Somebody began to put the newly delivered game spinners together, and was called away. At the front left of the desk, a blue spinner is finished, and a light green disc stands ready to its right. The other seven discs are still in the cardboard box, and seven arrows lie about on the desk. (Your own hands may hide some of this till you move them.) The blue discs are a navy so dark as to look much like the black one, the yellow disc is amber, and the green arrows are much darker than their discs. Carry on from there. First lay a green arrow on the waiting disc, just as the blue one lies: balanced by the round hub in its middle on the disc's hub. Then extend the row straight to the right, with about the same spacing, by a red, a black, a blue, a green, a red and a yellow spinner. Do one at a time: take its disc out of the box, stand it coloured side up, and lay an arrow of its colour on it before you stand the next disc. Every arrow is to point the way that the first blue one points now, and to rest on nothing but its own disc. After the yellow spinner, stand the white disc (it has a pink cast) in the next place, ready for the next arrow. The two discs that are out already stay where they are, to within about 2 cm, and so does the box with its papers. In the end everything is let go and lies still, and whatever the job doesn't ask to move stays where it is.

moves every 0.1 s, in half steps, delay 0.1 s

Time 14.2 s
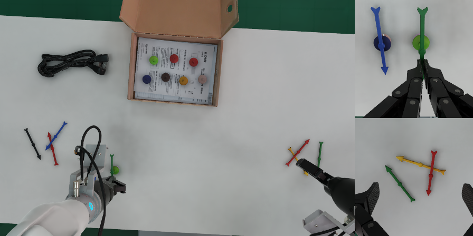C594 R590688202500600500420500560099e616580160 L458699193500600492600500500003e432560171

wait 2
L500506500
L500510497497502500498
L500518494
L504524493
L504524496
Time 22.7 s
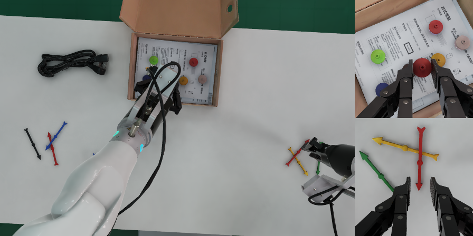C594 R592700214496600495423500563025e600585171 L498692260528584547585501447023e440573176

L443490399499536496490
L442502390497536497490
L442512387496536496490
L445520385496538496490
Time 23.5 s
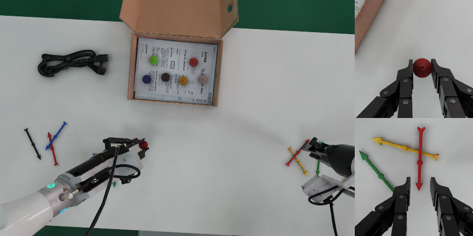C594 R592700214496600495423500563025e600585171 L480696213552583520533503405023e401585151

L461548408496528499490
L474542432496520499490
L485534458497512500490
L493528473497506500490
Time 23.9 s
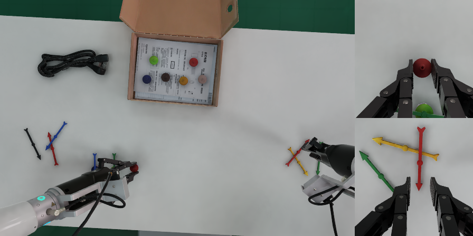C594 R592700214496600495423500563025e600585171 L474704198554583509516501401023e397591146

L497518489
L500512494
L503506500
hold
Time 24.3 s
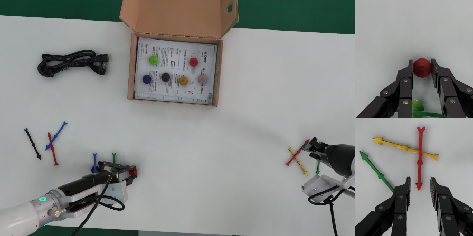C594 R592700214496600495423500563025e600585171 L474707196554583508515500401023e397592146

hold
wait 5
R500506500
R500514500
R500528500
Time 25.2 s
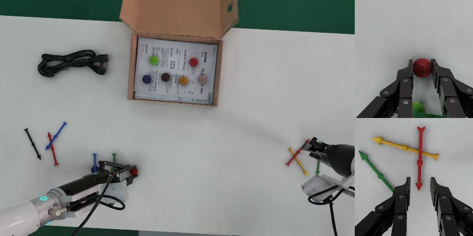C594 R593701214496600495423500563025e599586171 L474707197555583509515500401023e397593146

R500538500499502501500
R499536499
R497530497
R497520500
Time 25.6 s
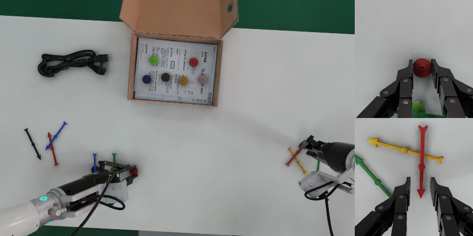C594 R593707214496600494423500564025e597589172 L474707197555583509515500401023e397593146

R500514500
R497506500
R497502500
hold
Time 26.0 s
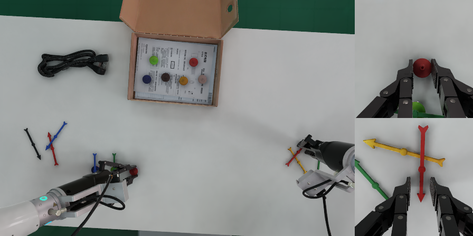C594 R593709214496600494423500564025e596591172 L474707197555583509515500401023e397593146

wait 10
R497502500500500500476 L500500500500500500514
R497502500500500500476 L500500500500500500514
R501502496500500500485 L500500500500500500512
R504500496
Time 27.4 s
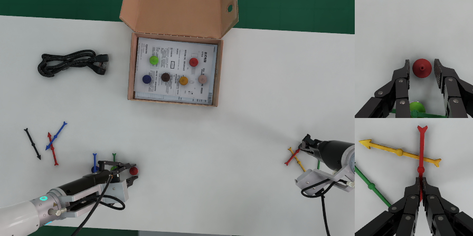C594 R592709215495600495423499564003e596591172 L474707197555583509515500401033e397593146

R504500496
R503500497
R503500497
R497488497499504499498 L496488501
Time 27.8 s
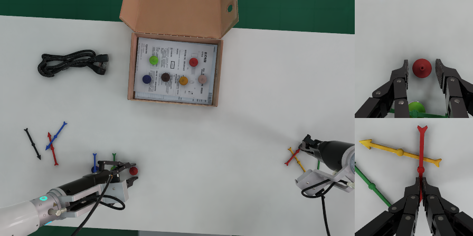C594 R592709215495600495423499564003e597590172 L474707197555583509515500401035e397592146

R491478494499506499498 L493476501500496500500
R459462496501522499498 L463462509494478506500
R431456494501540499498 L436456513489462509500
R402460488501550499498 L404460526482446513500
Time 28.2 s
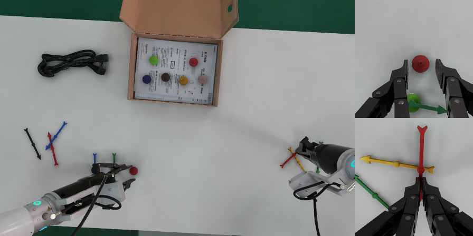C594 R587705212496600494434501575003e599588171 L470702197552585510526496403035e395588144

R388468485500560497498 L387470529475436517500
R375476484500564497498e469468517 L383482528472432523500
R370480484499564499498e454466522 L389486531473430527500
R364482484500564500498 L391490531478430528493
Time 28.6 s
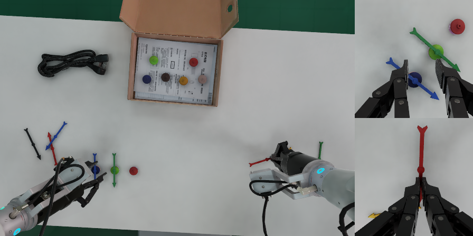C594 R566700208496600495475504597003e596583173 L448698201534593514570485430035e394578142

R364486484500562500498 L394492531482428530493
R365490483499560501498 L391498528489424528492
R365492480499562501498 L390500529496424527495
R364492479499562501498 L391504525490428518500
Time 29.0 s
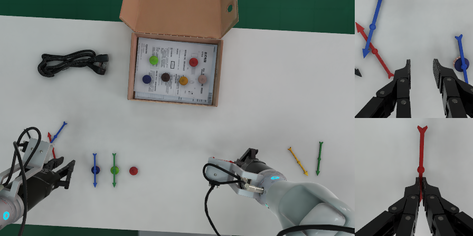C594 R541698204495600495526506596003e583580177 L426698206508599513598495482028e400571149

R364494479499560501498 L397506525483430509500
R364496479499562501498 L417510516482438499500
R365498477500564503498 L439512505482450496500
R364498476499562504498 L465512499487466496500
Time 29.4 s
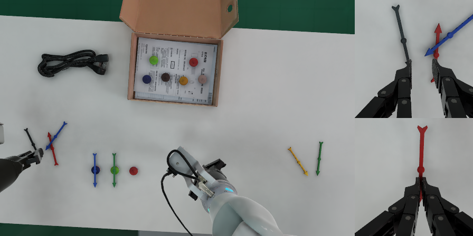C594 R516698200493600497569507572003e566580179 L405699211498600505596500529026e407572158

R365498477499562504498 L486510497491480497500
R365500474499564504498 L499506496494492497500
R365502471499560504498 L500504497
R382502474500552503498 L506502497
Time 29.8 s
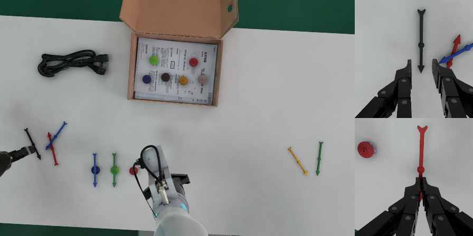C594 R488699195490599501597510524003e546580177 L401700211500600500591500541026e414579164

R398502475500544503498
R429502481500528503498
R453500488500516503498
R477498495499508501498
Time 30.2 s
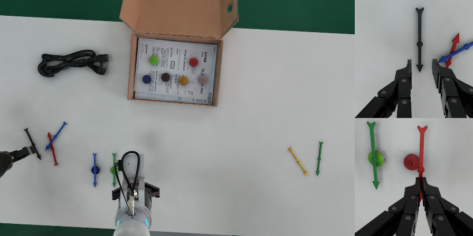C594 R474700192489599503599511500003e533581172 L401700211500600499591500541026e414579165

R487498499
R496498499
R496496499
R496496499
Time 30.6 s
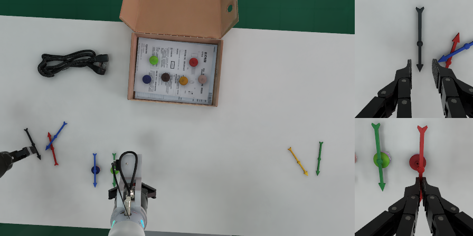C594 R473700192489599503599511499003e531581172 L401700211500600499591500541026e414579165

R496496499
R497498500
hold
hold
hold
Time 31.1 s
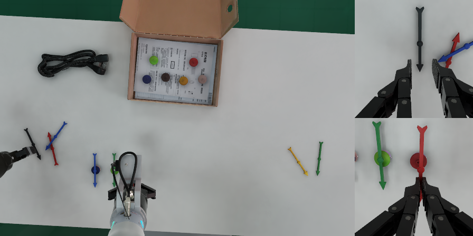C594 R473699192489599502599511499003e531582172 L401700211500600499591500541026e414579165

hold
R496504501
R493508501501498501498
R493518499
R497524500501500501498
R501524501
